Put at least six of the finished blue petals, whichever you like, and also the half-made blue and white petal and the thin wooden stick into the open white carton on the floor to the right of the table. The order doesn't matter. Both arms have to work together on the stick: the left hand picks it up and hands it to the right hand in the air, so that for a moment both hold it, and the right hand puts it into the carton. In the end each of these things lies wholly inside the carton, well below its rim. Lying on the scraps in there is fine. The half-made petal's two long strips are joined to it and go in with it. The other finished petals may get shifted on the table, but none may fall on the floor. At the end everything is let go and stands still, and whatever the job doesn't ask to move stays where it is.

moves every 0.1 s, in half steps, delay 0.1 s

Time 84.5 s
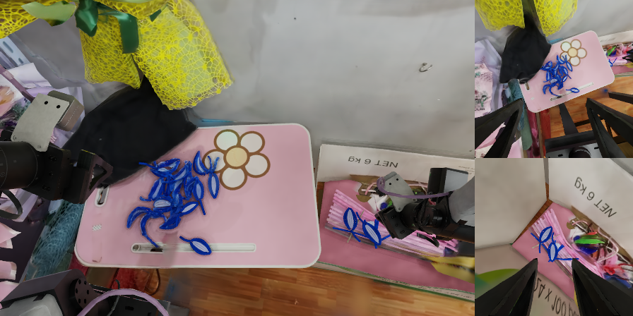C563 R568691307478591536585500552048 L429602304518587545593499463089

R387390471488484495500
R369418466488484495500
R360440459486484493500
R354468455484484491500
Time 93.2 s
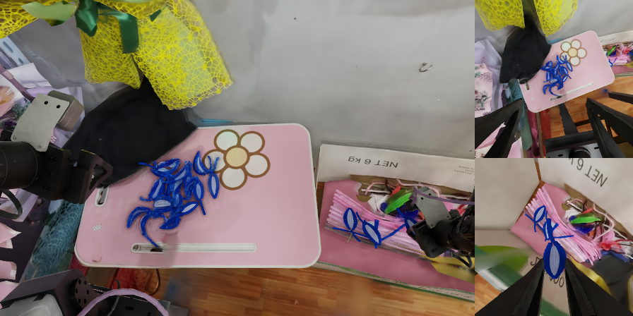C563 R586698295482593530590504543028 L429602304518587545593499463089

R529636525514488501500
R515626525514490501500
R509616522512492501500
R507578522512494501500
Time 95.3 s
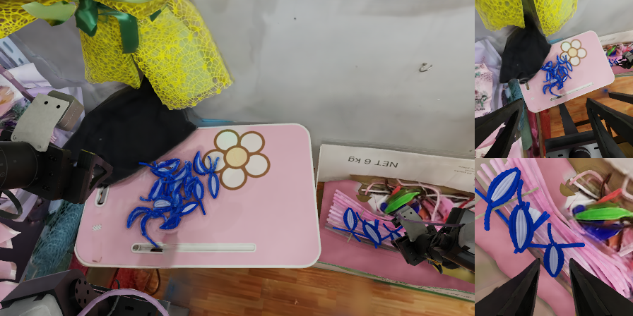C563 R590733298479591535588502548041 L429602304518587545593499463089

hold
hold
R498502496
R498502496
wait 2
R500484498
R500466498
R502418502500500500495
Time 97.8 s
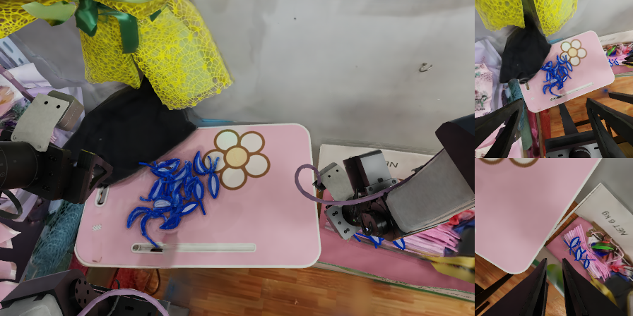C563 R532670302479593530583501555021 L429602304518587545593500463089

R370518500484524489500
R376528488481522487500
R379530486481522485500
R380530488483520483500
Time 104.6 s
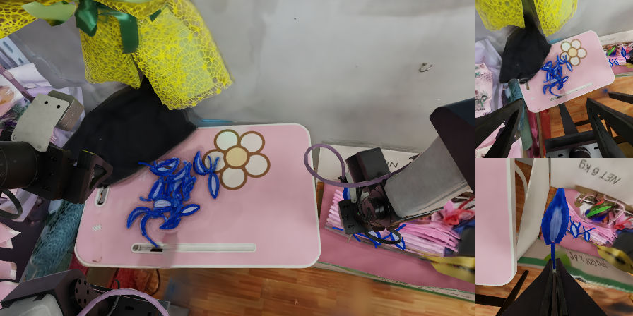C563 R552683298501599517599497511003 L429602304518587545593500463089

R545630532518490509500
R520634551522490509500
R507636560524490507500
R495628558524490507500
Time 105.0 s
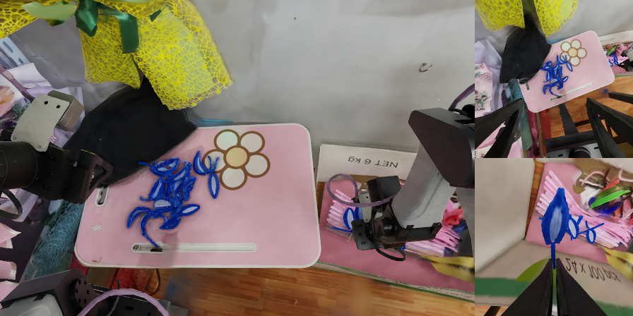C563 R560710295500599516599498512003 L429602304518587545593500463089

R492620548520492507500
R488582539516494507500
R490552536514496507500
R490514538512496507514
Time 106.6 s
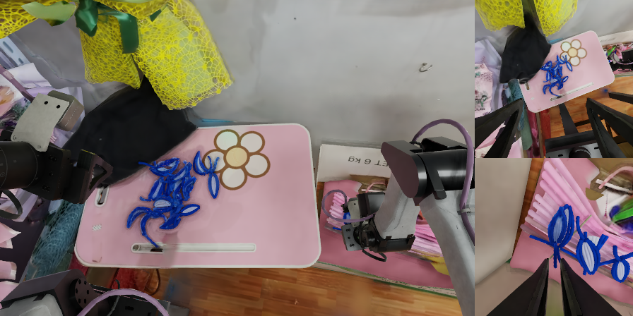C563 R558730301496597524599500516016 L429602304518587545593500463089

R502494510
R502494508
R500496506
hold
hold
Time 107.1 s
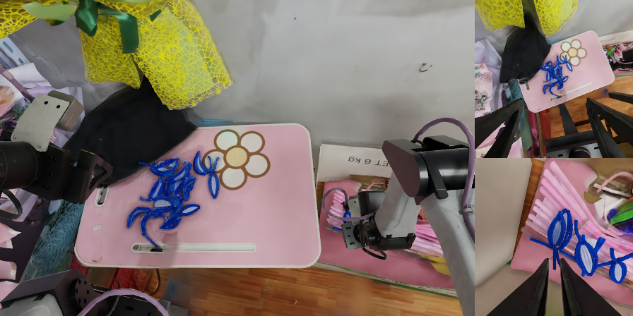C563 R558729302496597525599500515016 L429602304518587545593500463089

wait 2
R500484498
R500466498
R498418500498500500535
R498382506500500500535
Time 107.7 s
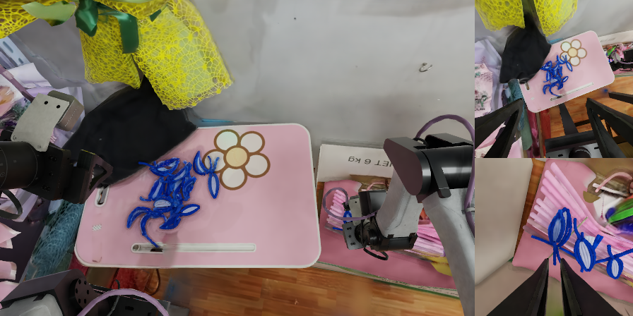C563 R558725301496597524599500515024 L429602304518587545593500463089

R488356509500500500519
R477350511
R458358504498500500500
R440366493496500500500
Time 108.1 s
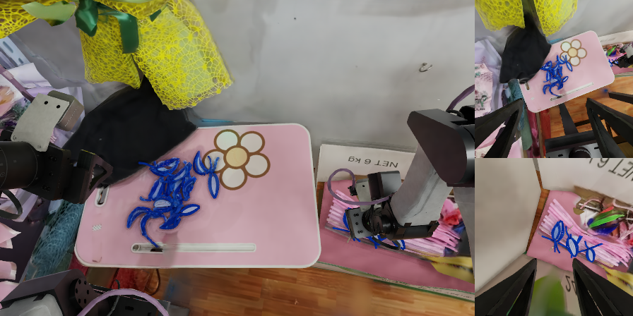C563 R555697305495596529599501516051 L429602304518587545593500463089

R416384494496502500500
R404398495494506498500
R388424497494508498500
R380442498494512498500
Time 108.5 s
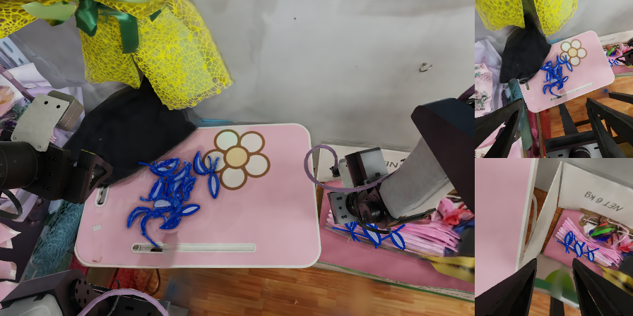C563 R541679309492594533598501521051 L429602304518587545593500463089

R373464508496514496500
R371478514498514496500
R367490520500516494500
R371506520500516494500
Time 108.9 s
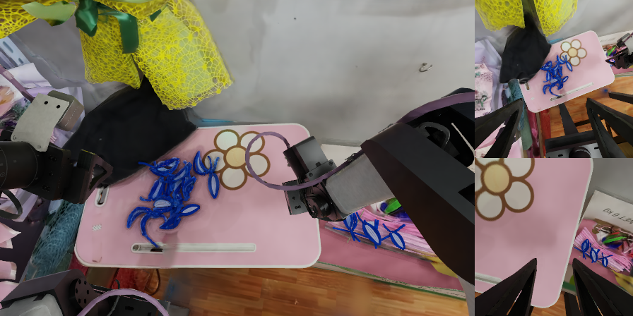C563 R512668315488592537597503522051 L429602304518587545593500463089

R375528514498516492500
R382540506497514488500
R383544508497514488500
R379542514497512488500
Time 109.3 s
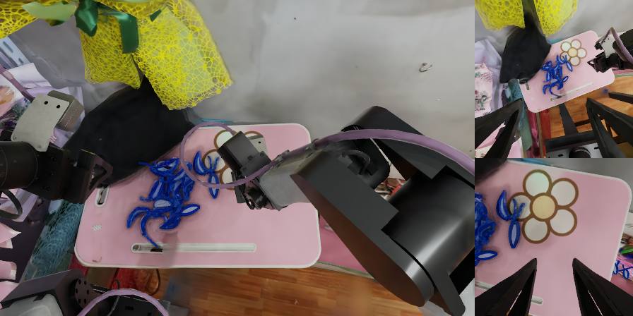C563 R486669320487591540598504521051 L429602304518587545593500463089

R391544513497512488500
R407552510495512486500
R452560496493510484500
R487568487491510482500
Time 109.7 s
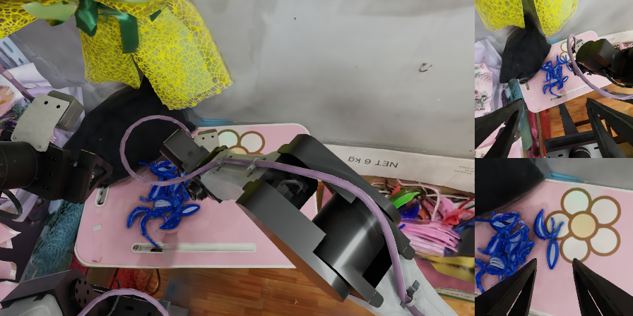C563 R462670326485589543598507520051 L429602304518587545593500463089

R519562479491508482500
R525550483493508484500
R525538487497506486500
R518532493498506490500
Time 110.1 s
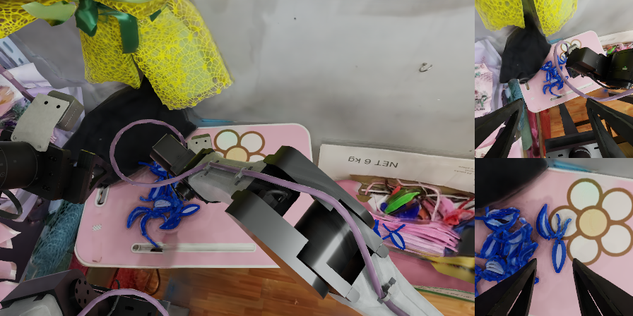C563 R463673325490591540598503518051 L429602304518587545593500463089

R514532495498504490500
R514532493498504490500
R512528493498504492500
R510520490498502494500
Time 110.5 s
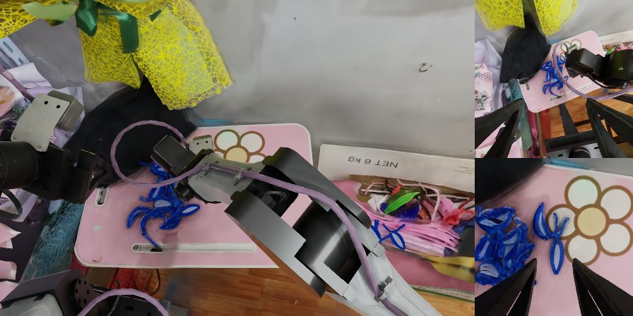C563 R465676325493591540599500516051 L429602304518587545593500463089

R502508496
hold
R496498502
hold
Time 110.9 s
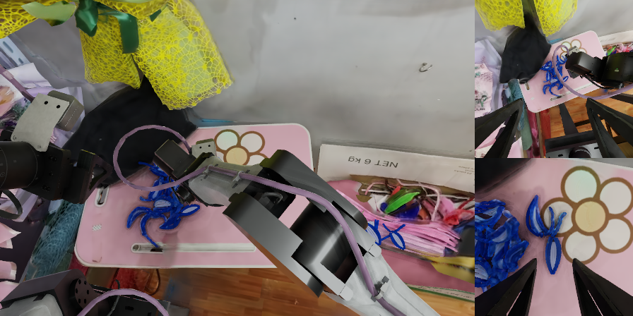C563 R465677324495592540599499516051 L429602304518587545593500463089

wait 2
R500512502500502500500
R500524502500504500500
R502534502500506500500
R504538500500506500500
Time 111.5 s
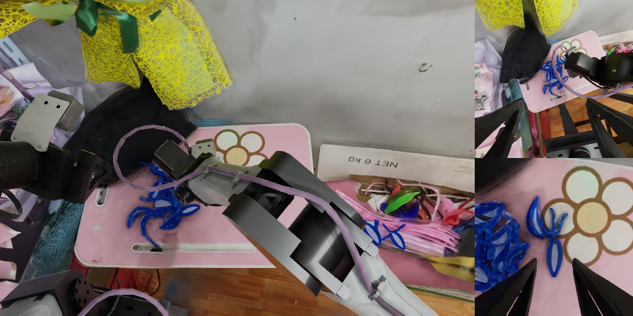C563 R465679324495592540599499515051 L429602304518587545593500463089

R502534500
R496526504
R496518504
R500522500500502500500
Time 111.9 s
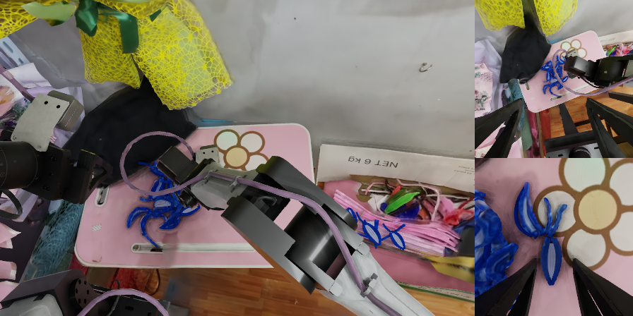C563 R465684324497592539599498513051 L429602304518587545593500463089

R508528492
R513536489
R519540483494500494500
R523546479492500494500
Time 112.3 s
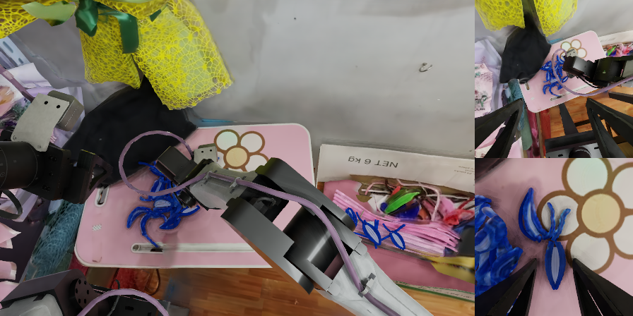C563 R464685325496591541599499512051 L429602304518587545593500463089

R521542481492500494495
R521538481492500494495
R519534485494500496494
R521528487494500496494
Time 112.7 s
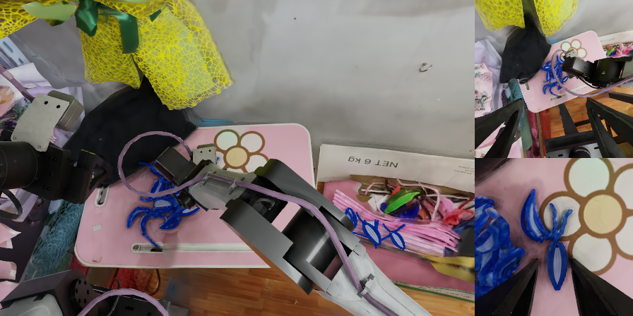C563 R463685325495591542599500512045 L429602304518587545593500463089

R521528487494500496494
R523528487494500494494
R523528485492500494494
R525528487492500494494
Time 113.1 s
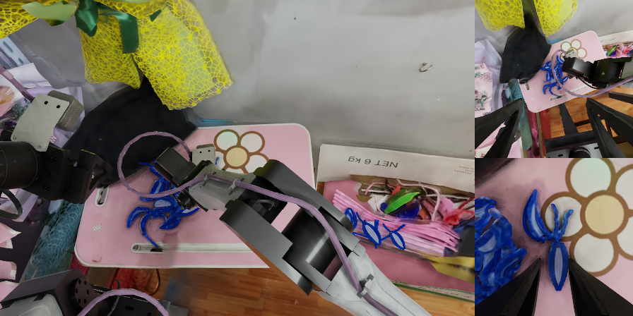C563 R463685325495591542599500512036 L429602304518587545593500463089

R525528485492500494494
R525528485492500494494
R523526483492500494494
R523526483492500494494
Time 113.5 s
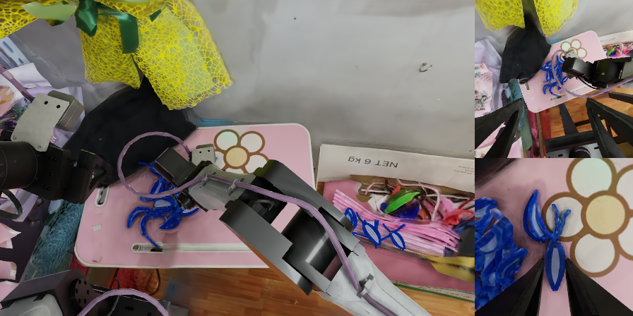C563 R462685325494590542599501512028 L429602304518587545593500463089

R523526483492500492494
R523526483492500492494
R525526483492500492495
R514494491494500494495
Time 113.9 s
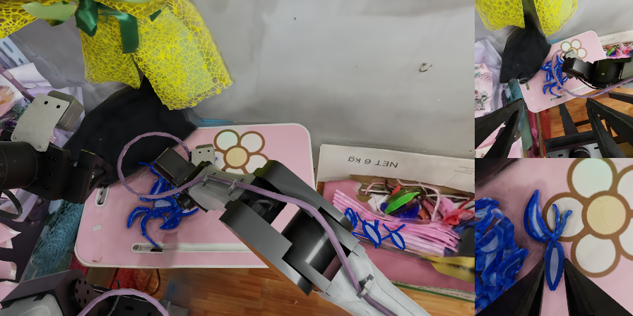C563 R462685325494590542599501512026 L429602304518587545593500463089

R502462498496500496507
R544436492
R589414486
R631410484
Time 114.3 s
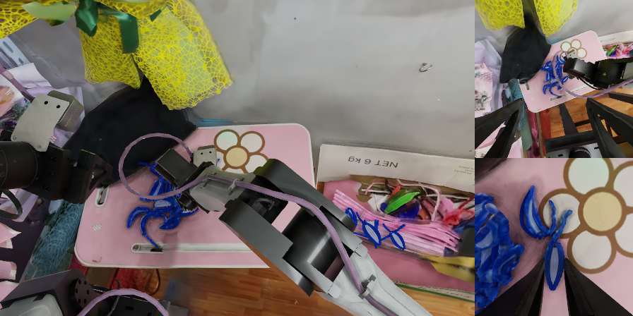C563 R471684319500593538599495512026 L429602304518587545593500463089

R630408508508498510500
R611410529517496521500
R594414539525492527500
R586420542527490527500
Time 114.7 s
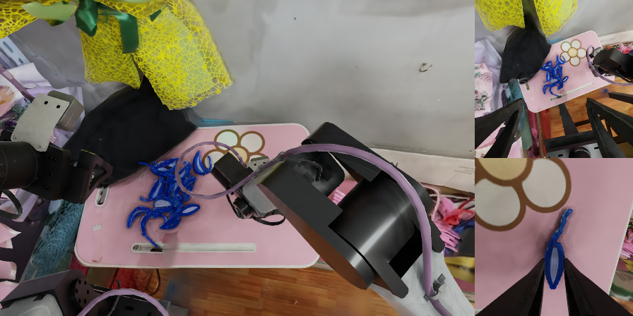C563 R504681310508595529599489510026 L429602304518587545593500463089

R588426542529488527500
R592434546529488525500
R598440547529488523500
R598456551531486521500
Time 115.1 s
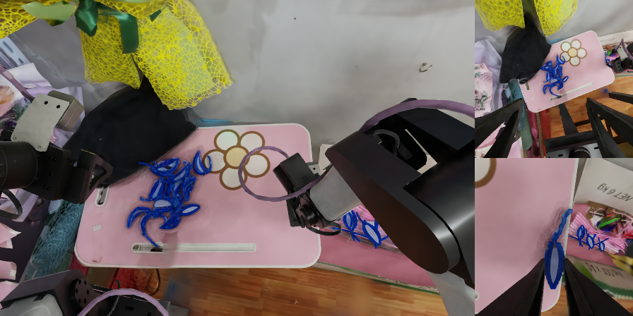C563 R529680304505596527599493509026 L429602304518587545593500463089

R600472553531484519500
R594500554533482518500
R591526556533482516500
R578568550529482511500
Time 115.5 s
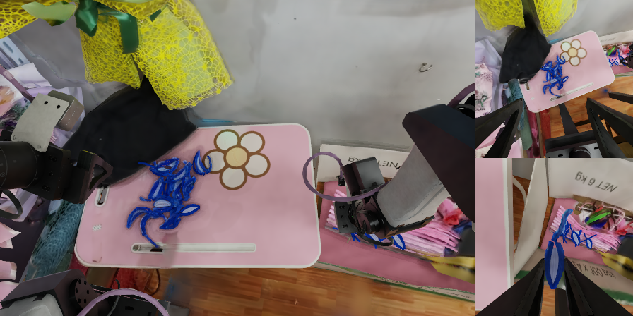C563 R549684302500596529600497508026 L429602304518587545593500463089

R568590545528482509500
R543604558530482507500
R528610575534482506500
R512604585536484504500
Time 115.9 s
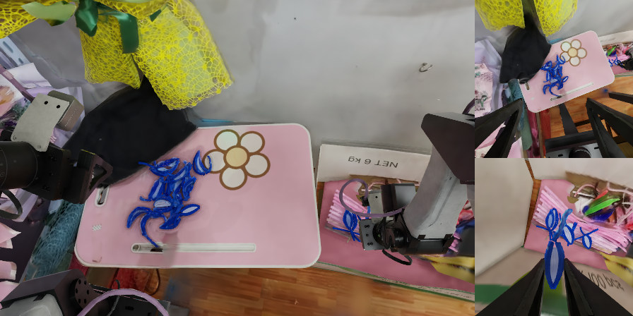C563 R563709297497596527600500509026 L429602304518587545593500463089

R504598582534486504500
R496562578530490503500
R497534570526494503500
R497498568524494503514
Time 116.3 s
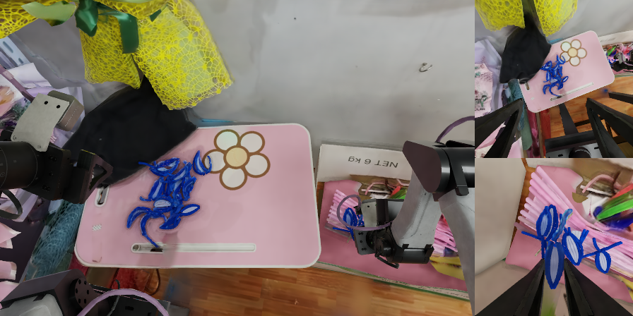C563 R564727299495595531599500514026 L429602304518587545593500463089

R497480568524496503514
R497472564522496503509
R497474560520496503500
R497474558518496503500
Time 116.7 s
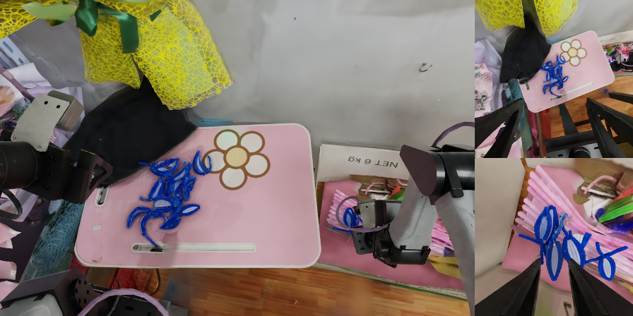C563 R564728300495594533599500514039 L429602304518587545593500463089

R497474558518496503500
R498476552518498503500
R498478544514498503500
R498480534510500500500
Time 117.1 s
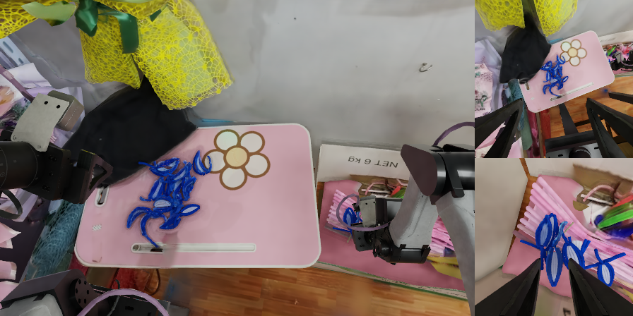C563 R563727304493592538599501515039 L429602304518587545593500463089

R501484526508500500500
R501488520
R500494508
hold
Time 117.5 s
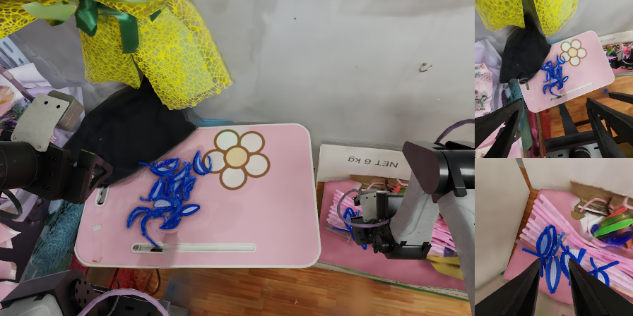C563 R563725308493591541599500516039 L429602304518587545593500463089

R500502496
R500502496
R500502496
R500502496
R500502496
hold
R500502496
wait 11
R500482498
R500460498
R496408502
R491364518
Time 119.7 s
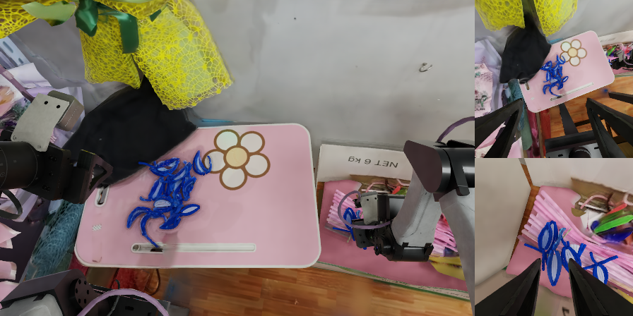C563 R563721304493592538599501516039 L429602304518587545593500463089

R477336527506498500500
R461330528506494500500
R431346515504476500500
R410364498500458500500
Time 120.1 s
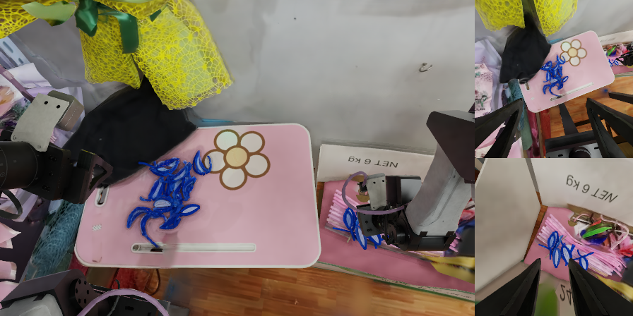C563 R558692309491590543598500520039 L429602304518587545593500463089

R384394489498440500500
R365412486498426502500
R345438483498412504500
R335458478498404504500
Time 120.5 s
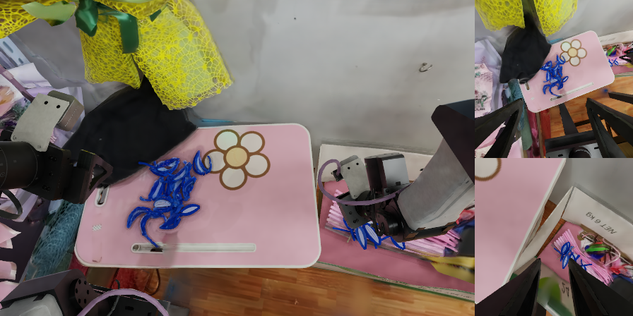C563 R538674310477588540586499552039 L429602304518587545593500463089

R327478484500396506500
R320488485500392508500
R318494485500390508500
R323510474496390508500
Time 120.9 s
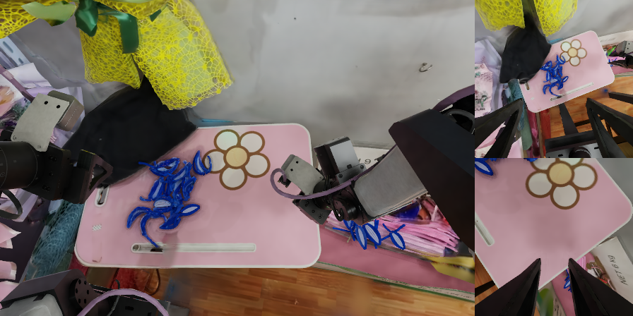C563 R513670312458586529554498584039 L429602304518587545593500463089

R330524458490392506500
R338530450488396503500
R340528450486404503500
R342528448486410501500
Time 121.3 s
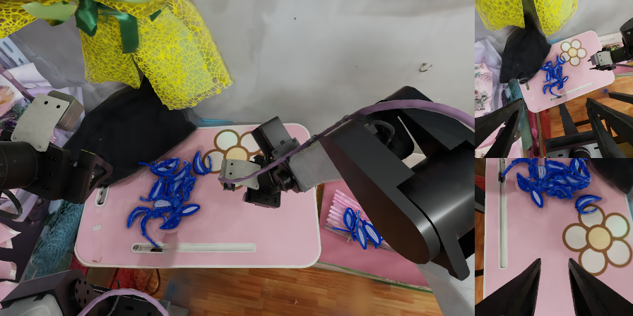C563 R479670314445583504498495600039 L429602304518587545593500463089

R358534447484430499500
R377540444480446497500
R425548444478468493500
R460552450478482491500
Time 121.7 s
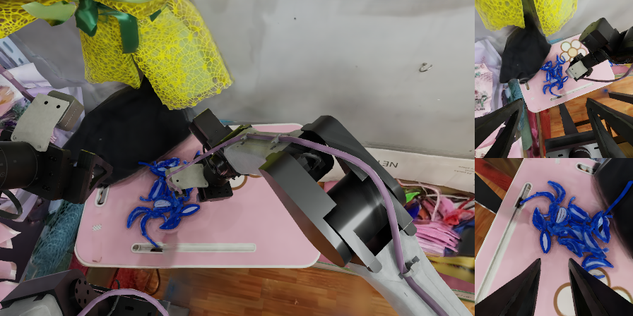C563 R455671314444582489470492595039 L429602304518587545593500463089

R498544456480492491500
R508532468484496493500
R509522478488496495500
R505518482490496498500
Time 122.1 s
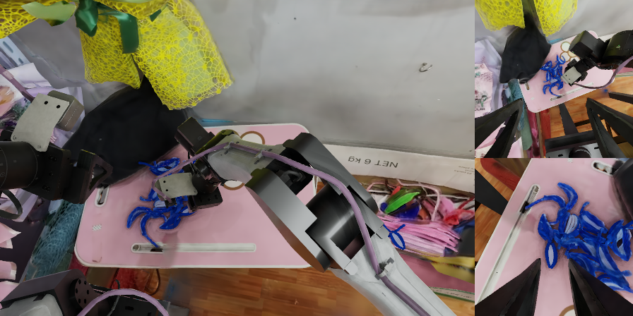C563 R452675309447583482465498594039 L429602304518587545593500463089

R503516484490498500500
R503518484492498500500
R505518484492498500500
R502512490
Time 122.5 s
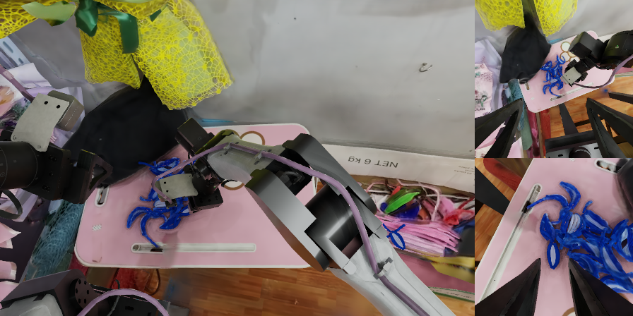C563 R452676308448583480465500594039 L429602304518587545593500463089

R500504496
R496496500
R496494502
R498496502
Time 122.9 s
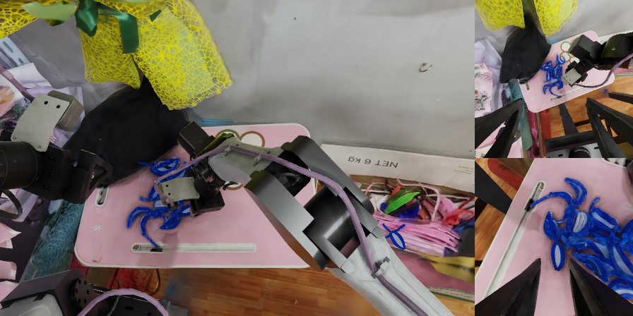C563 R452678307448583478464503593039 L429602304518587545593500463089

R498496504
R498496504
R498496502
R498496502
R498496504
R498496504
R498496504
R498496504
R498496504
R498496502
R498496502
R498496502
R498496502
R496510502
R494522502
R492536504
R496554498
R506564490496500496500
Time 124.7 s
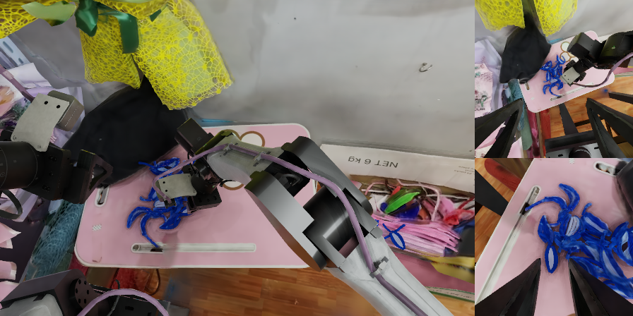C563 R450678310446582480464499593039 L429602304518587545593500463089

R513564485494500494500
R513554485494502494500
R513546487496500494500
R515542487496500494500
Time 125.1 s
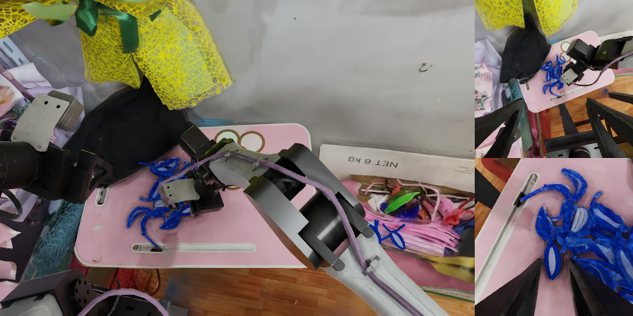C563 R451684309447582479464501593039 L429602304518587545593500463089

R517544485494500494500
R519546483494500492500
R523552481492502492500
R521548481494502492495
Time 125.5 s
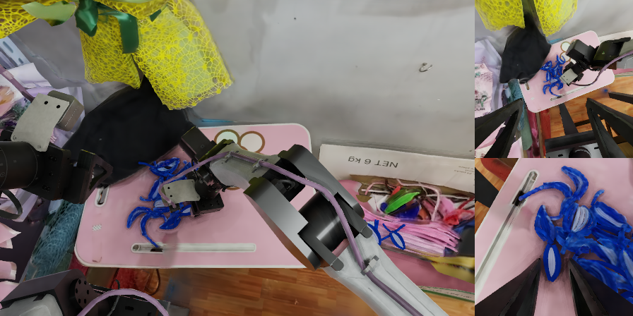C563 R451684309447582479464501593039 L429602304518587545593500463089

R521544481494502492495
R519538483494502492495
R517532485494502492495
R517532485494502492495
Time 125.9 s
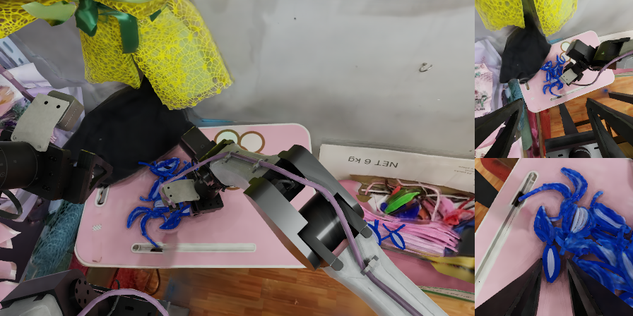C563 R450684309446582479464500593032 L429602304518587545593500463089

R517534485494502492495
R517534485494502492495
R517534485494502492495
R517534485494502492495
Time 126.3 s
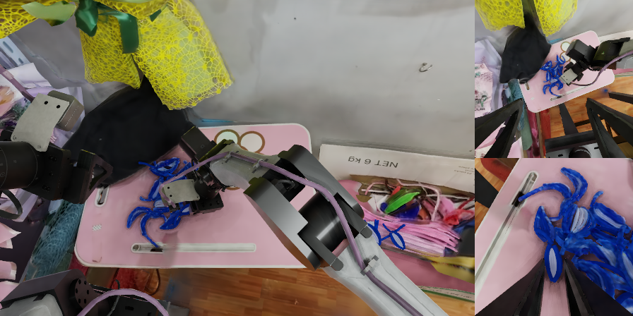C563 R450684309446582479464500593026 L429602304518587545593500463089

R519534485494502492495
R517532487496502492495
R517532487496502492495
R517532487496502492495
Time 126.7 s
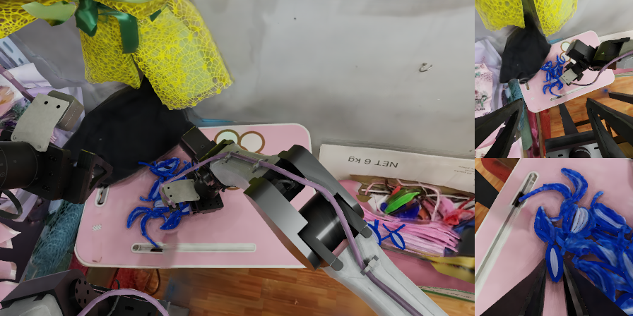C563 R450684309446581479464501593022 L429602304518587545593500463089

R508496494498500494495
R500460500498500496508
R520418497
R538374500
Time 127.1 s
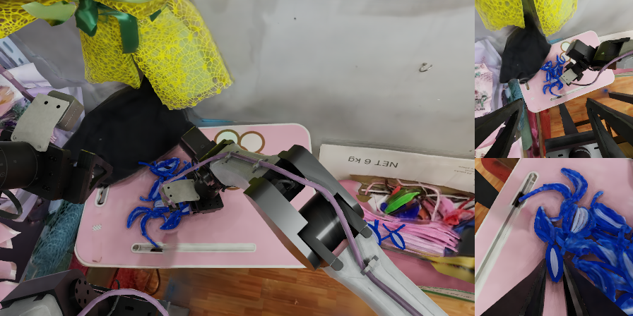C563 R451684308447582478464502593022 L429602304518587545593500463089

R586366500502506498500
R613368517510512506500
R641402527514526509500
R651436531516536509500
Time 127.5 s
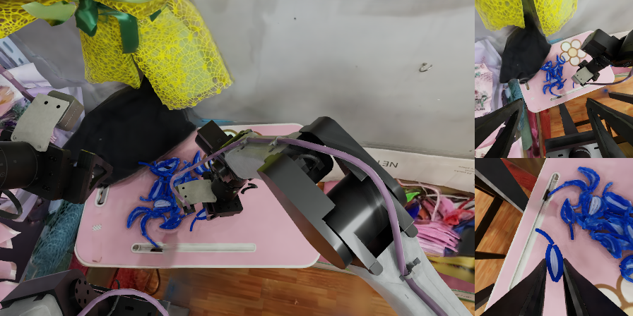C563 R471671302451584476471510595022 L429602304518587545593500463089

R647458525518544507500
R641460527520550505500
R637456534522556505500
R636452544524562505500
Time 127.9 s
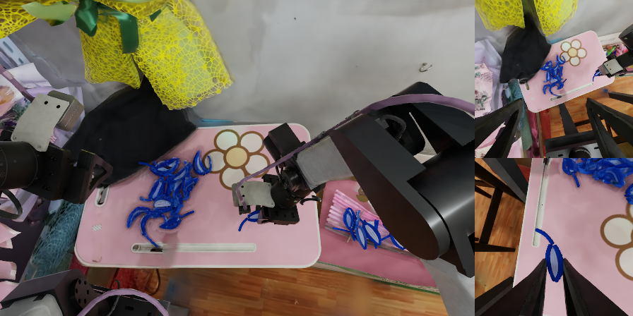C563 R497671299450585486492512599022 L429602304518587545593500463089

R642456545524568503500
R648460541522570501500
R650464537520572499500
R654466537520572499500
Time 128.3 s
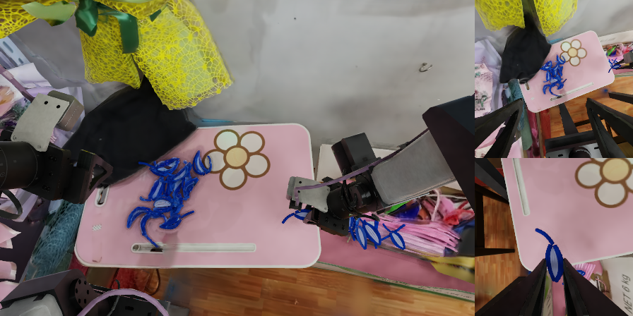C563 R526669298451587509533509594022 L429602304518587545593500463089

R658468536518570497500
R663470532516568497500
R665482528514562495500
R665496522514558495500
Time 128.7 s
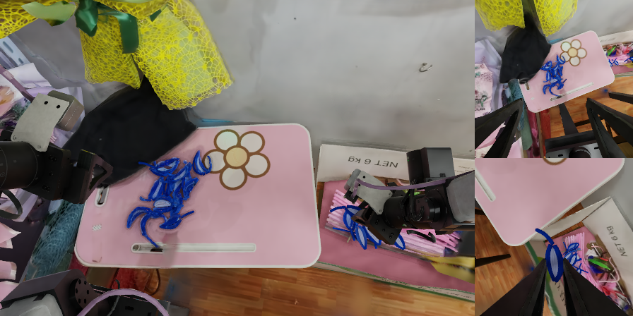C563 R549668299459588525563507577022 L429602304518587545593500463089

R657522515512550493500
R650550507508544492500
R630586500504530494500
R620604508508520492500
